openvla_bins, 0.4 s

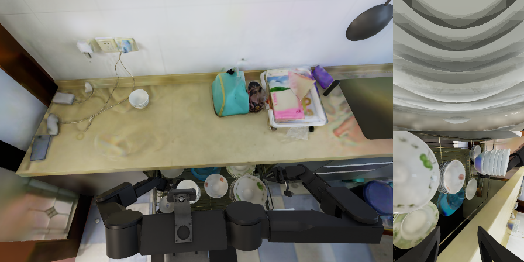R 362 242 1016, -77 30 56, -63 -35 -69, 45. L -43 365 1154, 96 28 -6, -28 88 -40, 92. Camera 1021, -1 -46 -89

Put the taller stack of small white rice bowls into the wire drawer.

128 128 128 128 128 128 117 142 148 155 127 141 149 133
